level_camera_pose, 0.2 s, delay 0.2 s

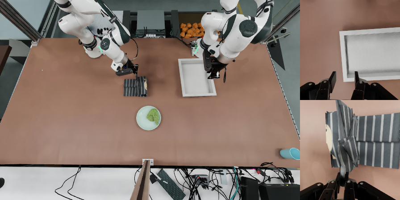R -122 905 548, 38 92 2, -92 38 0, 12. L 377 726 421, 0 100 0, 4 0 100, 40. Camera 1055, -1 95 33, 100 1 0
R470726387538592502408538500012 L594681355500600500504500600040

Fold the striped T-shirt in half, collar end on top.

R454736388557582501418557499000 L594681355500600500504500600039
